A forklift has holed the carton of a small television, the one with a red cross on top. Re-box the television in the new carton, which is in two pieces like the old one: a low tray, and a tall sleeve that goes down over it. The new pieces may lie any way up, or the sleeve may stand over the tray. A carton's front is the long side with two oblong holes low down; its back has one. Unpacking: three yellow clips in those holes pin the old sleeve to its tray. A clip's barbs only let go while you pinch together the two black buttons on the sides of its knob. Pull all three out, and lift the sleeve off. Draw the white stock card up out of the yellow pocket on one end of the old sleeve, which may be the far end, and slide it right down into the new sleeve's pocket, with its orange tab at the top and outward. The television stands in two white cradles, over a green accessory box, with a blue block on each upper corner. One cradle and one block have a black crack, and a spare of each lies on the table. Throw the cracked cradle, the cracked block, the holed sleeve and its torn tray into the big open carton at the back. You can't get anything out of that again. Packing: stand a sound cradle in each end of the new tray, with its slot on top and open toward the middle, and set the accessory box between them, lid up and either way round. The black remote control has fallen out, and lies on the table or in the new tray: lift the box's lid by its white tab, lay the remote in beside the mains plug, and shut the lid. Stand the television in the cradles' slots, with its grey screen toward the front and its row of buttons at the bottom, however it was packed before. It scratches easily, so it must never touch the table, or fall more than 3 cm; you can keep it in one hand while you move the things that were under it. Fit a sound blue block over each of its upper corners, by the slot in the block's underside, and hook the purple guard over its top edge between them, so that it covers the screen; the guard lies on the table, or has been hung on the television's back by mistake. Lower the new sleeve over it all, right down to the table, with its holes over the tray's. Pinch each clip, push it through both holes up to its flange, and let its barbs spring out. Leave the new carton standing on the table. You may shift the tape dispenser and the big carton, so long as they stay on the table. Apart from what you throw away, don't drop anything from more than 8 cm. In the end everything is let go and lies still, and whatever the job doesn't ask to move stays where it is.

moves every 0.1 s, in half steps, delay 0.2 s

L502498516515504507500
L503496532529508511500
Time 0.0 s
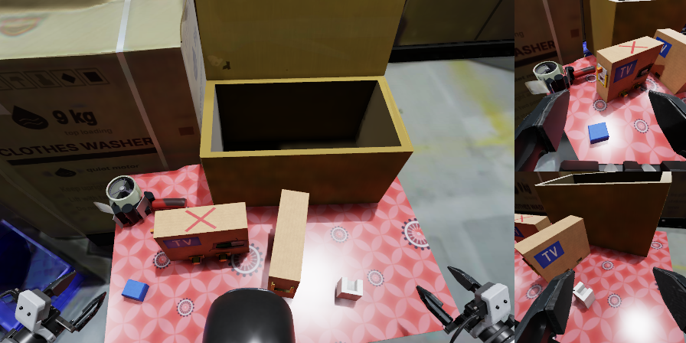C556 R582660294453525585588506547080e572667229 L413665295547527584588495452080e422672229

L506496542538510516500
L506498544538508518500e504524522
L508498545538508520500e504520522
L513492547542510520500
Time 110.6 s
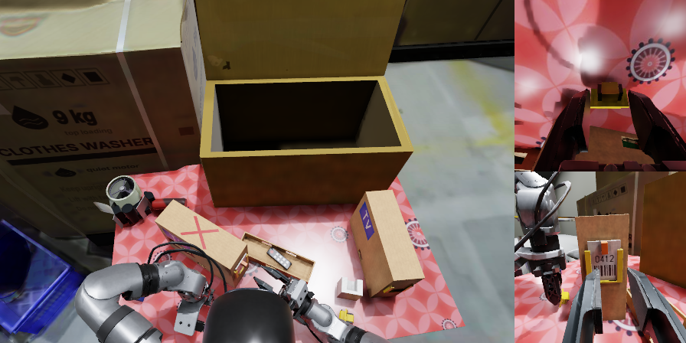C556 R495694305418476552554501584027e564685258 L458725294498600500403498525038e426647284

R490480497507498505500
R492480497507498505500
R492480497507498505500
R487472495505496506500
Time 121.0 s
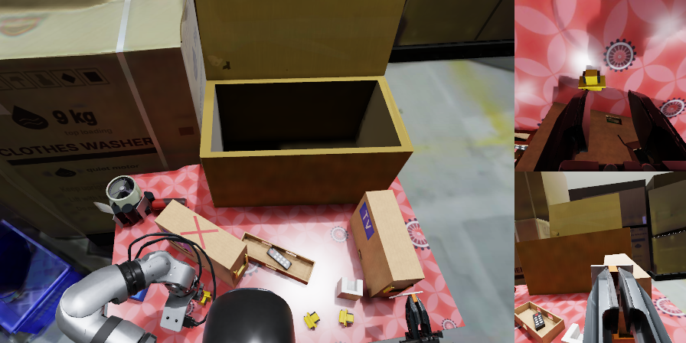C556 R576672288489466593599507514007e569659221 L452713294495600499403496525038e423640277

R517506514489506489494
R510508515493504493494e500502498
R503510514494502497494e498506496
R501508512496500496494
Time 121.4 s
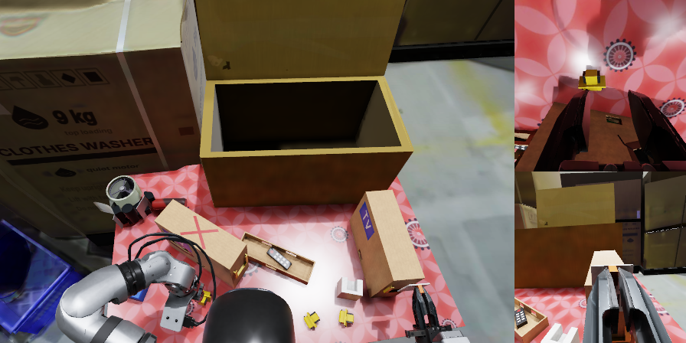C556 R580672292492472596600502509007e571656223 L452713294495600499403496525038e423640277

R501508512496500496494
R501506512496500496494
R503510510494500497494
R501510506494500497494
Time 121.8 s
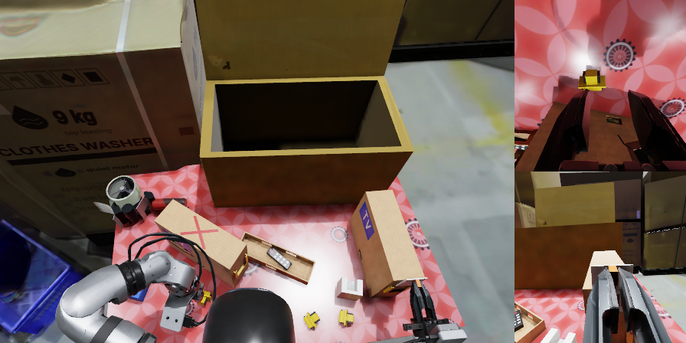C556 R579672295492472596600501508007e571658223 L452713294495600499403496525038e423640277

R502508502494500497494
R502506500494500497494
R502506500496500496494
R502506498
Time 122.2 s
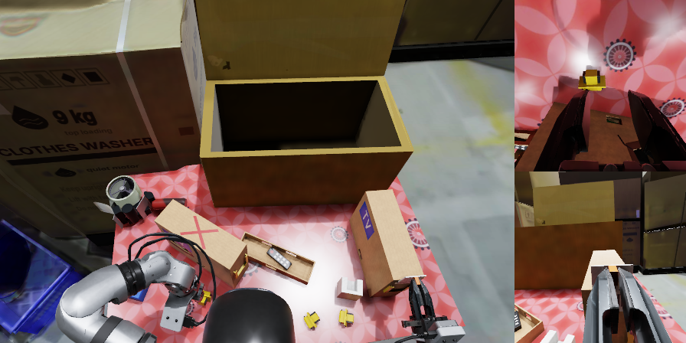C556 R579672296492473596600502508007e572658224 L452713294495600499403496525038e423640277

R502506498
R504506496496500496494
R504506496
R506506497
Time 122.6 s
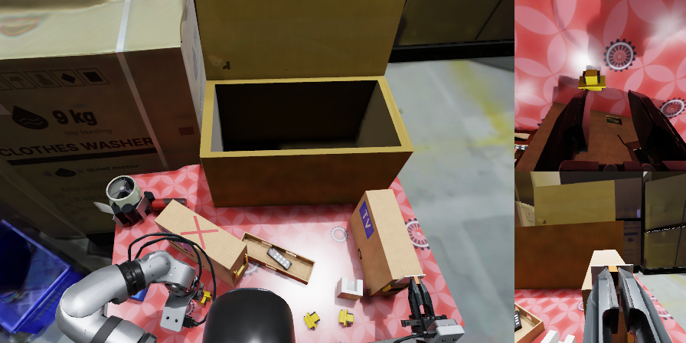C556 R579672296492473596600501509007e572658224 L452713294495600499403496525038e423640277

R506504497
R506504497
R506506495
R506506495
R506504495
R506504497
R506504497
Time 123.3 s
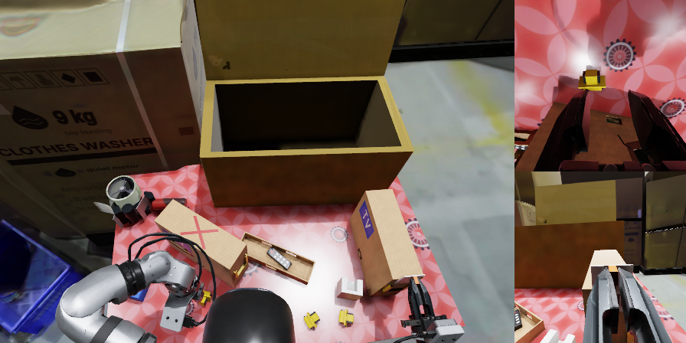C556 R579673296491473596600501509007e572659224 L452713294495600499403496525038e423640277

R506504497
R506504497
R504504498
R506504497
R504504496
R506504495
R504504498
R506504497
R506504497
R504510496500502498494
R502514496504502498494
R499518494508500497494
R499516494
R502514496
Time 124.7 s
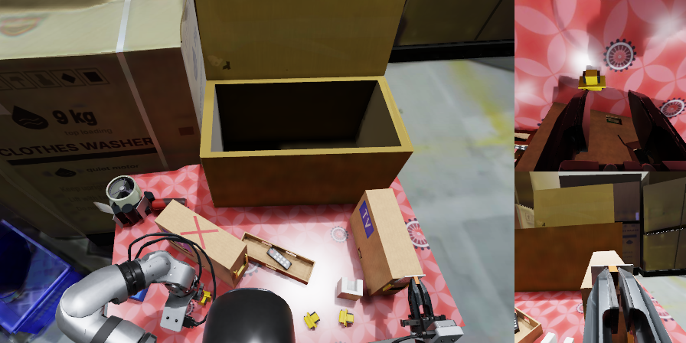C556 R579673296493469595600502508007e571661224 L452713294495600499403496525038e423640277

R504512496
R506510495
R506508495
R506506495
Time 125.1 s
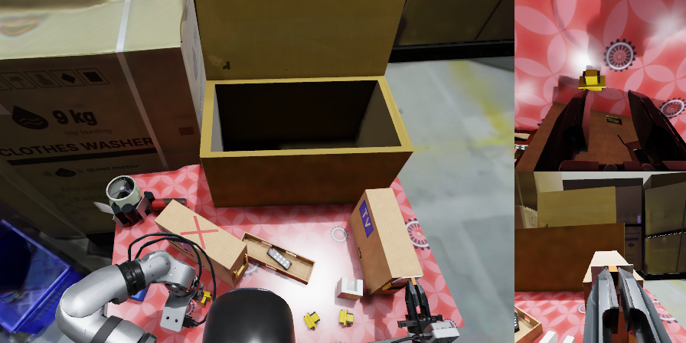C556 R578675296491468594600501509007e570664224 L452713294495600499403496525038e423640277

R506504495
R506504495
R506504495
R506504495
R506504495
R506504497
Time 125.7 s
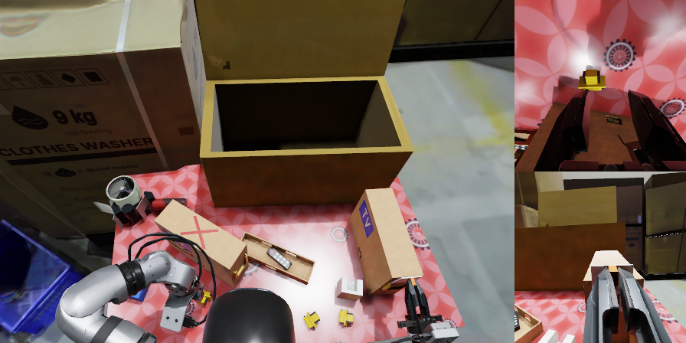C556 R578675296491468594600501510007e570664224 L452713294495600499403496525038e423640277

R504504498
R504504498
R504502498
R504502498
R504502498
R504502498
R504502498
R504502498
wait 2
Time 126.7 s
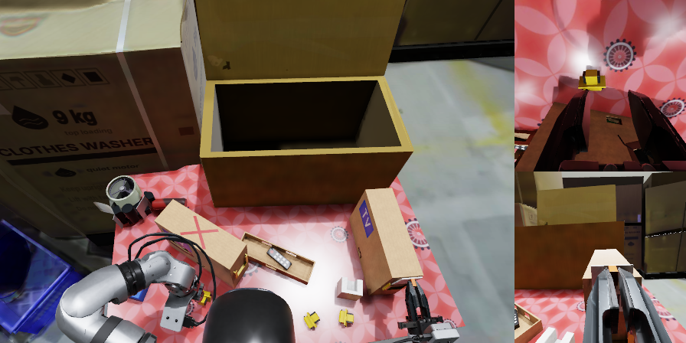C556 R579676296491469595600500509007e570664224 L452713294495600499403496525038e423640277

hold
R500502502
R497502506
R497508506
R494514505
R496516502
R496520500
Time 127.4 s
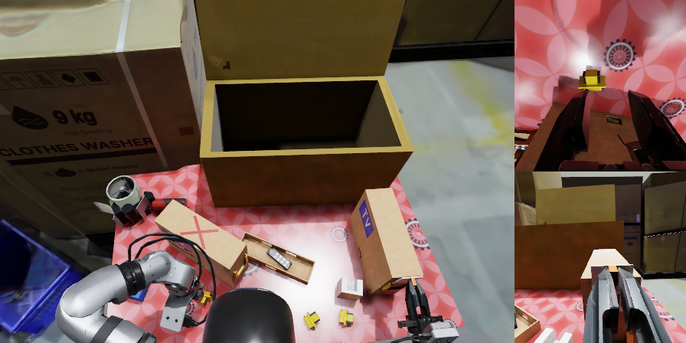C556 R579676296492469595600500508007e570665225 L452713294495600499403496525038e423640277

R496520500496500500494
R496518500
R494516503
R496518502498498500494
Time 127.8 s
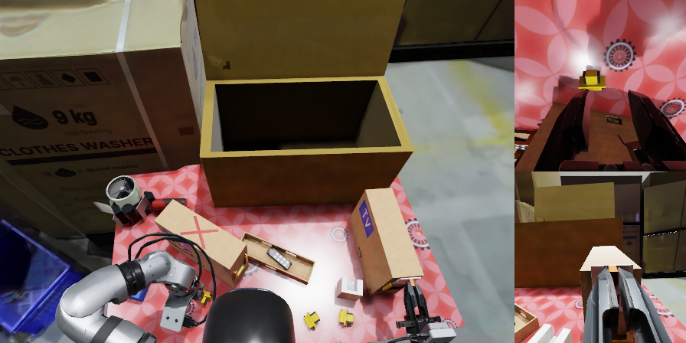C556 R579679296492469595600500508007e570667225 L452713294495600499403496525038e423640277

R496516500
R496518500496498498494
R498518500
R498516500
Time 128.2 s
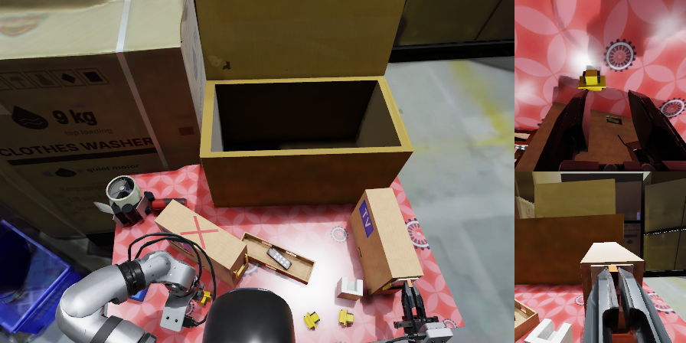C556 R579681296492470595600499508007e569669225 L452713294495600499403496525038e423640277

R496518500496500500494
R496518502
R494516503
R496516502496498500494
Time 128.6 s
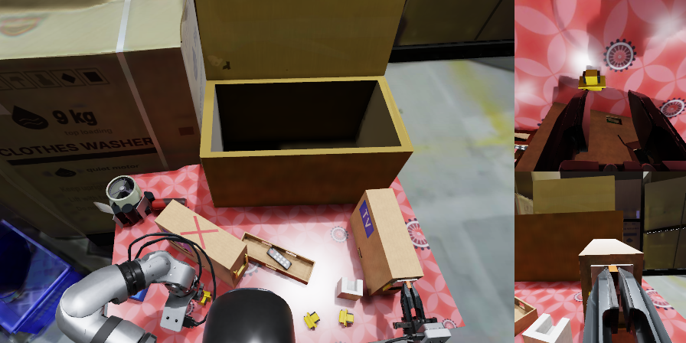C556 R579684296492472596600499508007e568670226 L452713294495600499403496525038e423640277

R496518500
R496518500
R498518500
R498518500496500500494
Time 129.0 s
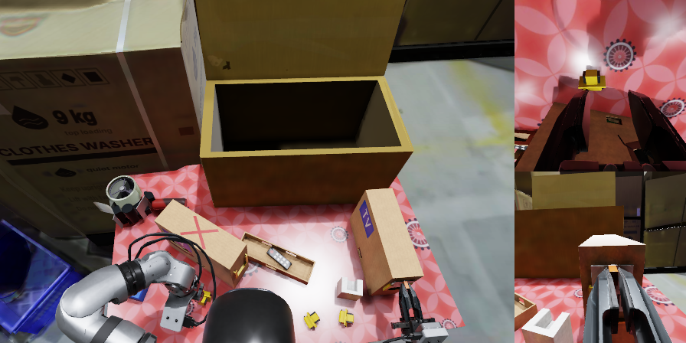C556 R579686297492473596600499508007e568671226 L452713294495600499403496525038e423640277

R498516502
R498510502
R498506502
R496504500
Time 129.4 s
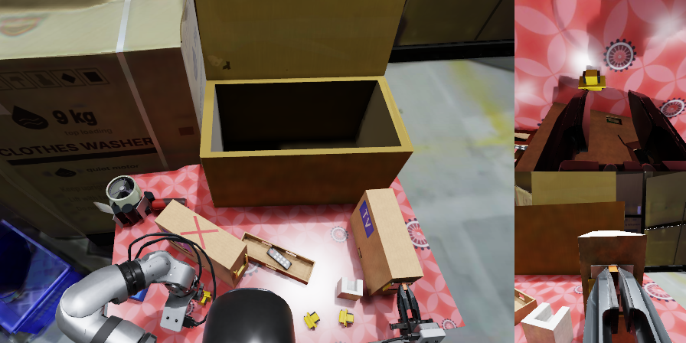C556 R579688297492474596600499508007e567673227 L452713294495600499403496525038e423640277

R496504500
R496504500
R496504500
R496502500
R496502502
R496502502
R496502500
R496502500
R496502500
R496502502
R496502502
R496502502
R496502500
R496502500
R496502500
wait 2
R496502500
R496502500
hold
R496502500
R496502500
R498502502500498502514
R498502502500498502512
R500502500500500502508
hold
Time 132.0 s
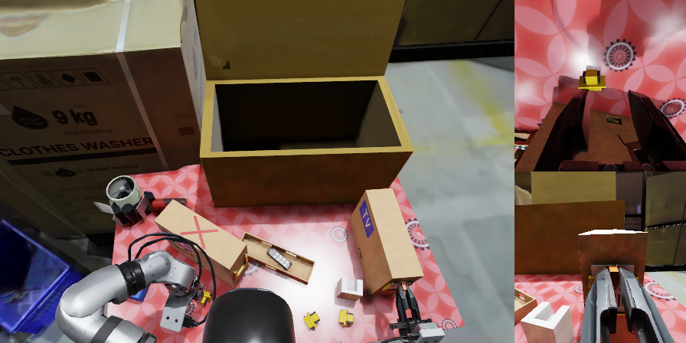C556 R578688297491474596600499509014e567673227 L452713294495600499403496525038e423640277

hold
hold
hold
hold
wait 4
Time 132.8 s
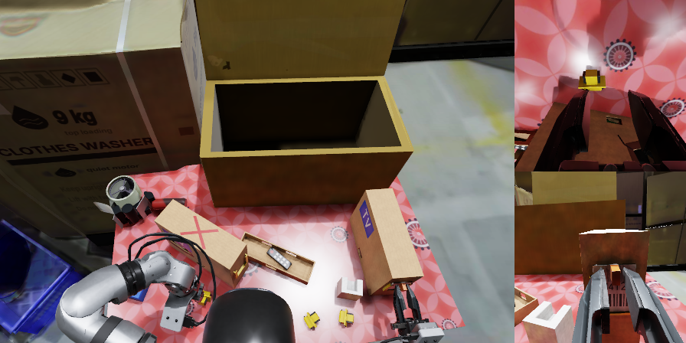C556 R578689297492474596600500509018e567673226 L452713294495600499403496525038e423640276

R503506474 L476488500503502506500
R505512445 L452478501505502510500
R492512438498498498500 L458480502505502510500
R475508446498492496500 L478492502503502506500
R445506467496482496500 L494498503
R426504481496476498500 L496498504
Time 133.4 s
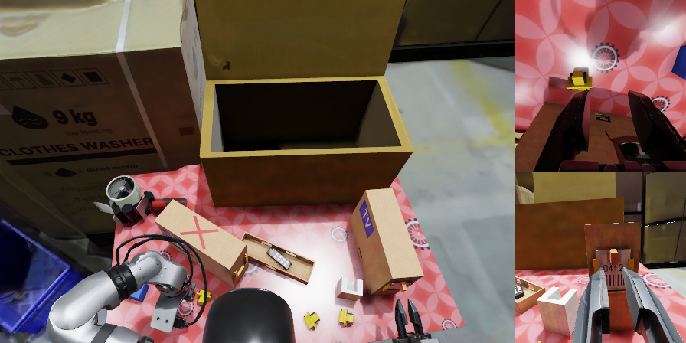C556 R577691288491476597600501509018e564673223 L447711294493600500404493526038e421640273

R433504492496478498500 L496498504
R430502503496476498500e491496487 L496500504
R423502510494472499500e493496489 L496498504
R425502509494472499500 L496498504
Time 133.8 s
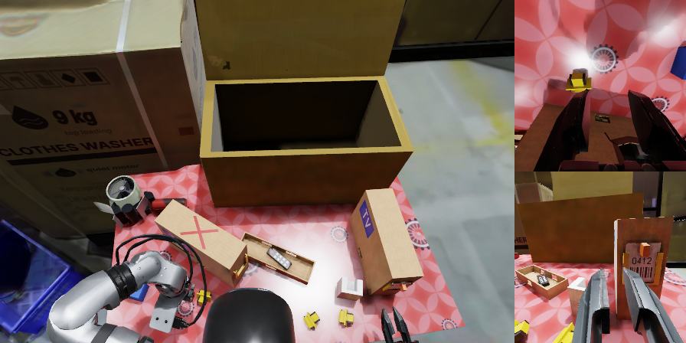C556 R568692285481478596598500520018e563672220 L447711293492600500404492526038e421640273

R423502516494472499540 L498498504
R418504520494470499540 L498498504
R416504520494468499540 L498498504
R414502520494468497528 L498500504
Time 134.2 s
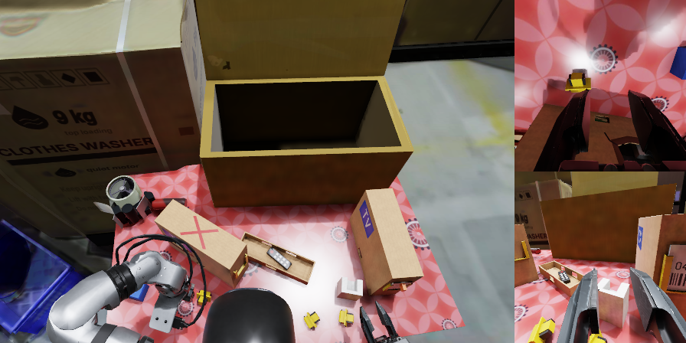C556 R554692288466481592594501535051e563672219 L447711293492600500404492526038e421640273

R412502523494468497516 L498500504
R408502523494466497505 L498498504
R435502514496476498500 L498498504
R435502512496478498500e499512508 L498498504
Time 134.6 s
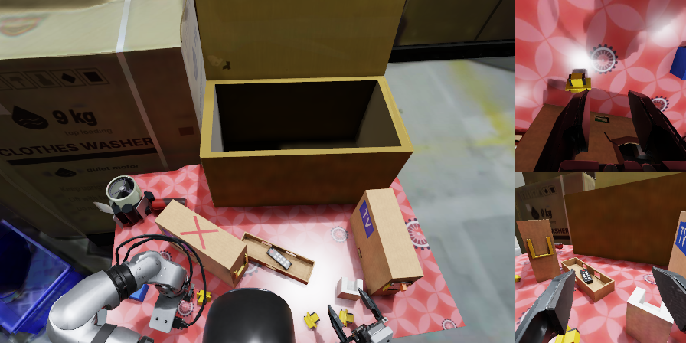C556 R542693292452484586587501549078e564672221 L447711293492600500404492526038e421640273

R427500517496476496500e497516512 L498500504
R414498522498472496500 L498500504
R437498514498480496500 L498498504
R435498510498480496500 L498498504
